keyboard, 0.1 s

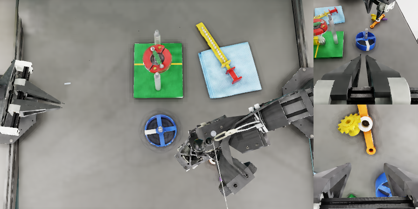R 103 724 37, 10 99 -2, -77 7 -63, 48. L -237 580 117, 92 37 -10, -8 -6 -99, 5. Camera 805, -3 98 20, 100 3 0

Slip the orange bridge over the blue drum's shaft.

R> f5 s2 q1 l1 x1 L> s1 x1
